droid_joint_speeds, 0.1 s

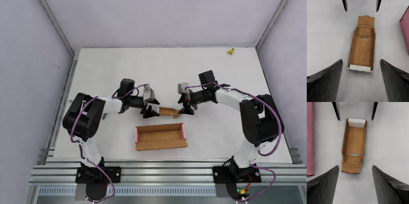R joints 19 100 57 -18 -55 -56, 307 -73 68, 0 86 -51, 100 -1 0, 55. L joints -22 107 49 16 61 39, 309 35 52, 1 -95 -31, -100 -1 0, 63. Camera -167 21 946, 50 4 -87, 0 -100 -4

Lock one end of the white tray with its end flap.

[0.00, 0.00, 0.00, 0.00, 0.00, 0.00, 0.37, 0.01, 0.13, 0.00, 0.13, 0.01, 0.02, 0.25]
